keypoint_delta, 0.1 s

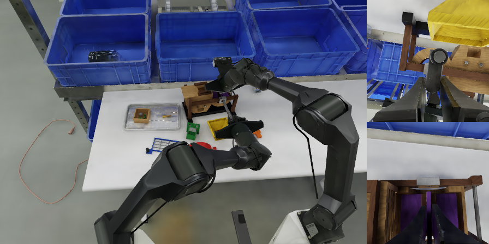R 148 603 653, -13 84 53, 98 1 22, 4. L 177 615 503, -11 40 91, -97 15 -18, 15. Camera 733, 0 78 63, 100 0 0

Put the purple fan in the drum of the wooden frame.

R500500500504500501496500499 L505503480517504500488508495
